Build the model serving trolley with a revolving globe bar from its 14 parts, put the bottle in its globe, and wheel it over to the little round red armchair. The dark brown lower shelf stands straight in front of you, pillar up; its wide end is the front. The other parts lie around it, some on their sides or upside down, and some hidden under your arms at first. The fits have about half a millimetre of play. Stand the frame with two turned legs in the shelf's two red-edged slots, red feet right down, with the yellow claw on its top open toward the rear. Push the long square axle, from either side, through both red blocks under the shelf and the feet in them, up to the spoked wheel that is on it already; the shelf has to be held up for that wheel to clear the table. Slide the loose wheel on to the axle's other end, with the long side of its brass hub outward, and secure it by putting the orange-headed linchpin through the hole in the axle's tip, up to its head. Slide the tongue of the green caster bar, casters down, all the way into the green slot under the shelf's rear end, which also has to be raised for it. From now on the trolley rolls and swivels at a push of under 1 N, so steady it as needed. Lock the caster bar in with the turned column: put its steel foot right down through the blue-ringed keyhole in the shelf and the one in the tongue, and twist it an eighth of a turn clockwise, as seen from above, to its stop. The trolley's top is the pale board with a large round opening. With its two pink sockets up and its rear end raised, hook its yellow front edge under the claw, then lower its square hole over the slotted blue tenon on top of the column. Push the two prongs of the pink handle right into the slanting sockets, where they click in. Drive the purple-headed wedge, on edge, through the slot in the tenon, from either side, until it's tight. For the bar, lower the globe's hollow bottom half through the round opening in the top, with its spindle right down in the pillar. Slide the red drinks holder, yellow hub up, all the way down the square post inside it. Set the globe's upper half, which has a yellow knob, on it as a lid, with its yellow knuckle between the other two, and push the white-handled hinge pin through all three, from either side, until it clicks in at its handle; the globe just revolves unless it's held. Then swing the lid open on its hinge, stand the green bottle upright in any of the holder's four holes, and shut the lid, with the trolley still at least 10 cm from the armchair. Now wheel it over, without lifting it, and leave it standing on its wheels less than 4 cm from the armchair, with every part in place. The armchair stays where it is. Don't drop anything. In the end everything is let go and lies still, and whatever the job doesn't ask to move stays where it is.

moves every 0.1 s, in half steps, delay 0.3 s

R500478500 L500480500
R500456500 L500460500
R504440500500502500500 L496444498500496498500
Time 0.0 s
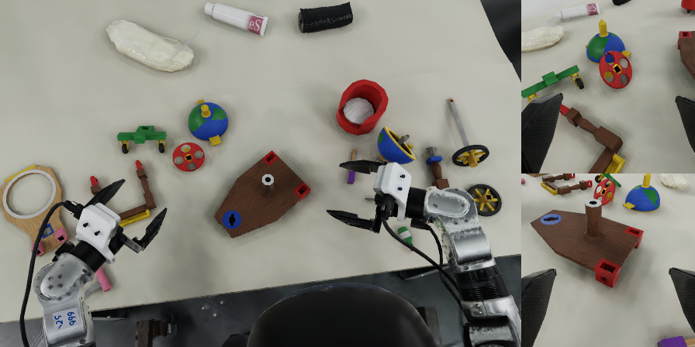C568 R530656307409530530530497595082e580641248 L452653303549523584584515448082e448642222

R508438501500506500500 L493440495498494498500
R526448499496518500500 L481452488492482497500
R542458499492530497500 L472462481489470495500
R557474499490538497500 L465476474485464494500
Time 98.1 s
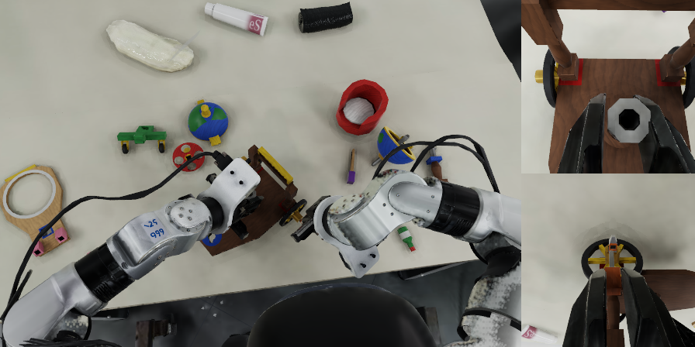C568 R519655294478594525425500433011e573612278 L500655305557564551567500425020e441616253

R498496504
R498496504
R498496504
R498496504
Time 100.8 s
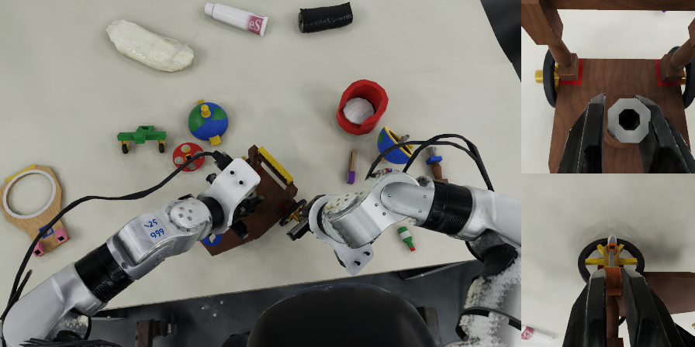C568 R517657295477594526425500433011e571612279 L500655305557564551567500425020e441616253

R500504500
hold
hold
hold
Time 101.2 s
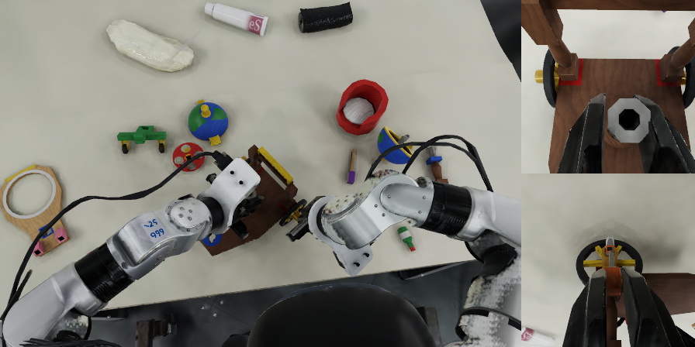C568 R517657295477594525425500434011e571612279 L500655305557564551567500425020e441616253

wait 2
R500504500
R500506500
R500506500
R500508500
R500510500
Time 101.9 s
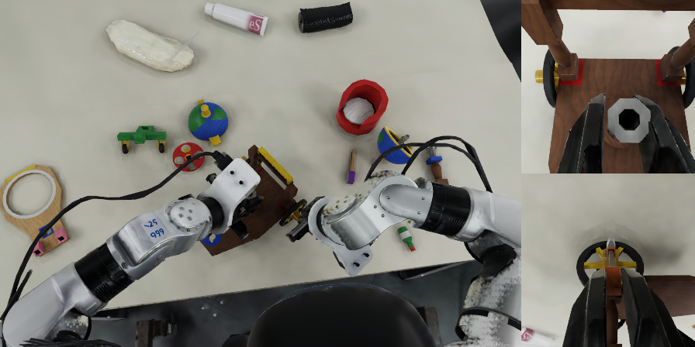C568 R518658295477594526425500433011e571613279 L500655305557564551567500425020e441616253

R500512500
R500514500
R500512500
R500510500
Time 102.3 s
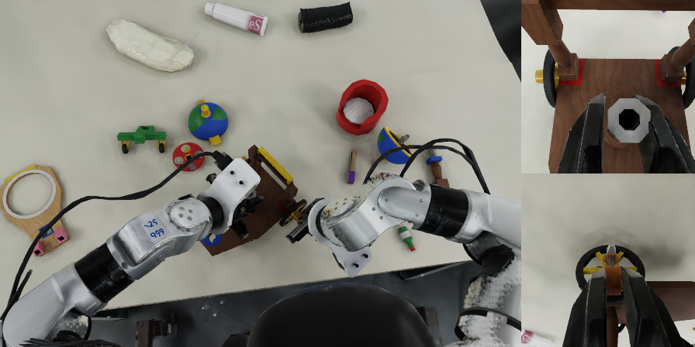C568 R518659295477594526426500433011e571614279 L500655305557564551567500425020e441616253

R500510500
R500510500
R500508500
R500508502
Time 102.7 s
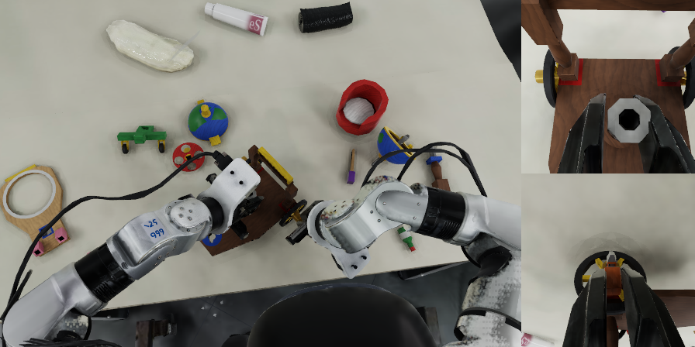C568 R518661295477594526425500433011e571615278 L500655305557564551566500425020e441616253

R500504502
hold
hold
hold
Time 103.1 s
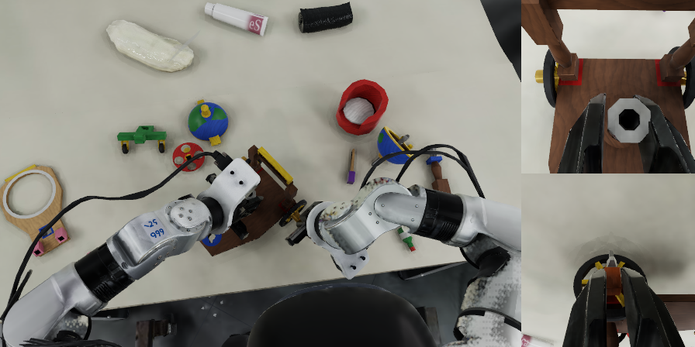C568 R517663295477594526426500433011e571616278 L499655305557565551567500425020e441616253

R502502500498500500524
R502502498498500500524
R500502500500500500517
hold
hold
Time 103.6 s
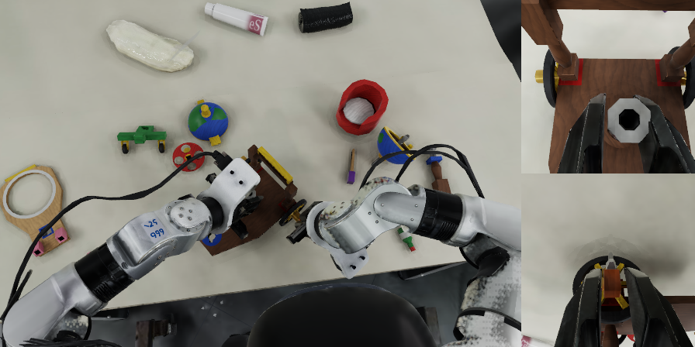C568 R517663295477594526426500433024e571616278 L500655305557564551567500426020e441616253

hold
hold
R509478493
R518456486
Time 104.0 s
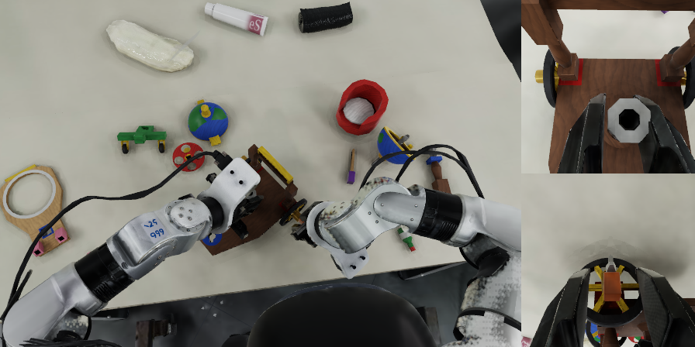C568 R518663295477594525425500433033e572616278 L500655305557564551567500425020e441616253

R522440480495504505500
R520438480493510511500
R512458487488518521500
R501476492485524526500
R496488500482530532500
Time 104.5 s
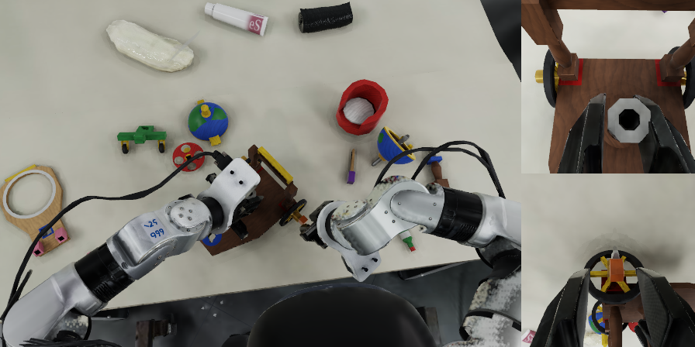C568 R521657293477594525424499435033e575612277 L500655305557564551567500425020e441616253

R496490504484530532500
R497492508484530532500
R495492509484530532500
R497492512484530530500
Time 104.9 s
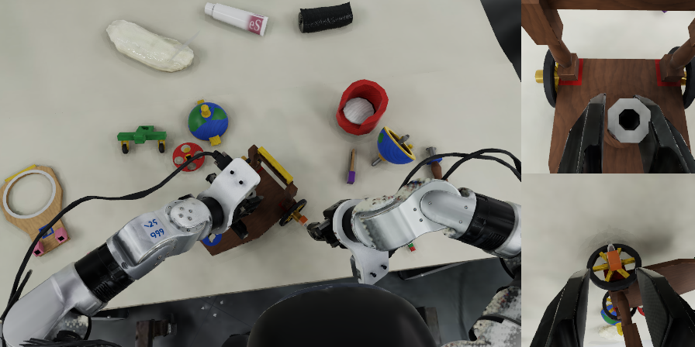C568 R523653292467592520416481448033e581611272 L500655305557564551567500425020e441616253

R499492512484532530500
R500492514482532532500
R500494514482532532500
R500494516482530530500 L513502514502494498490
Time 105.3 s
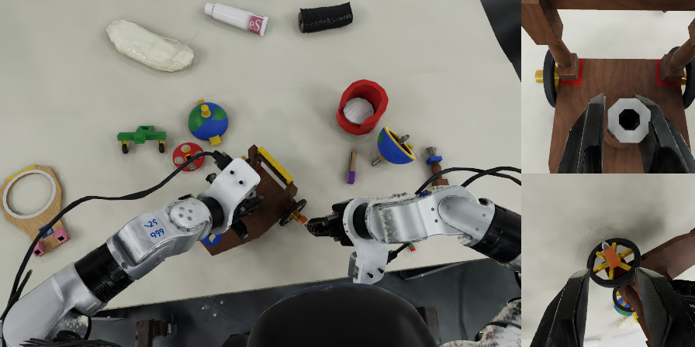C568 R522654292454587518414461467033e585613267 L500655305557564551567500425020e442616253

R502494518482532530500 L525504527505490495490
R504494517482532530500 L530504536507488493490
R504494517482532530500 L528504539507486495490
R504494517482532530500 L529502542509486495490
